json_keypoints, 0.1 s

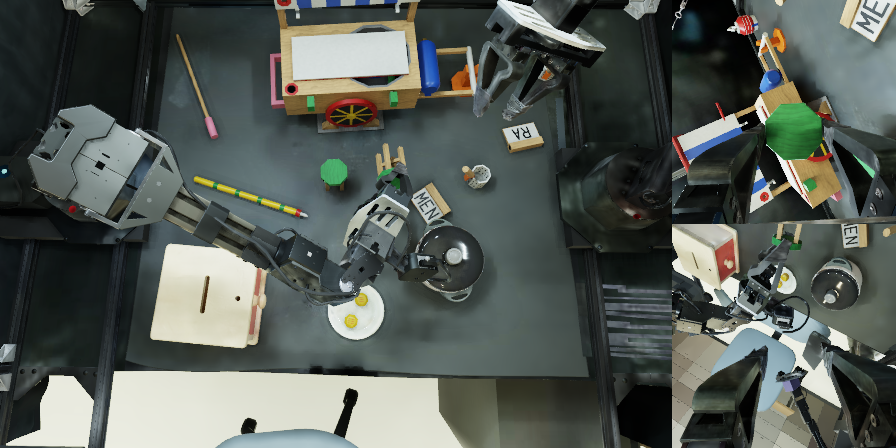R 19 -158 325, -47 39 -79, 14 -85 -50, 46. L -8 -54 138, 81 -40 -42, -29 35 -89, 47. Camera -239 26 818, 22 1 -97, 2 -100 -1
{"right": {"points": [74.8, -204.2, 419.8, 13.8, -129.6, 341.1, 23.2, -185.5, 308.1]}, "left": {"points": [-105.8, -5.9, 189.2, -18.0, -42.0, 108.4, 1.6, -65.6, 168.3]}}

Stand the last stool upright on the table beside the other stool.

{"right": {"points": [74.9, -203.7, 419.3, 14.3, -128.9, 340.3, 23.5, -185.4, 307.4]}, "left": {"points": [-89.7, -6.6, 201.6, -14.2, -46.1, 112.5, 12.6, -61.4, 160.0]}}
